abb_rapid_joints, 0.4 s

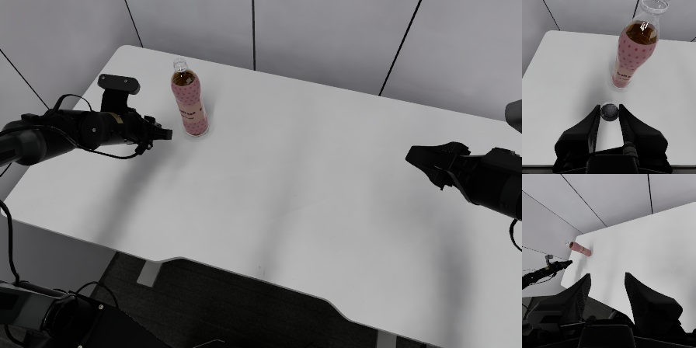R joints -2 71 -62 44 54 -20, 320 -196 309, 56 57 -60, 22 -80 -55, 55. L joints 2 86 -44 -7 11 4, 379 315 130, 64 -1 -77, 5 -100 5, 29. Camera 20 -39 696, 48 14 -86, 28 -96 0
T_ROB_R: MoveAbsJ [-1.5,70.9,-62.0,44.5,54.4,-20.1], vmax, fine, tool0;
T_ROB_R: g_MoveTo 55.3;
T_ROB_L: MoveAbsJ [1.7,86.0,-43.8,-7.2,11.0,4.4], vmax, fine, tool0;
T_ROB_L: g_MoveTo 28.8;

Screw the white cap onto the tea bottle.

T_ROB_R: MoveAbsJ [3.4,74.3,-64.6,49.2,56.9,-12.0], vmax, fine, tool0;
T_ROB_R: g_MoveTo 55.4;
T_ROB_L: MoveAbsJ [-5.5,82.3,-38.9,-2.0,-5.3,-5.2], vmax, fine, tool0;
T_ROB_L: g_MoveTo 0.0;
